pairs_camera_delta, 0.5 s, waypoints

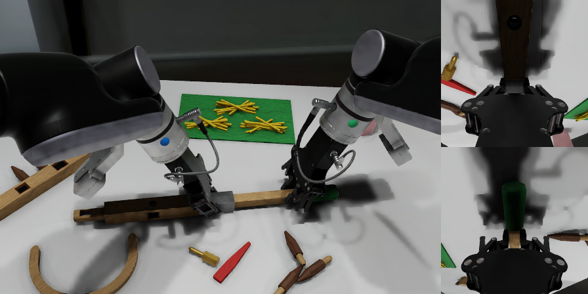R 107 70 724, -38 69 61, 15 70 -70, 16. L -13 80 708, 39 60 69, -15 -70 69, 23. Camera 577, 5 -71 -71

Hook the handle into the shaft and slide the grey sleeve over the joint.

R: position x=+13 y=+11 z=-12 rotation rx=-0.2 ry=+3.8 rz=+3.9 grip=-16 | L: position x=+10 y=+3 z=-4 rotation rx=-0.3 ry=+3.9 rz=+3.7 grip=-4
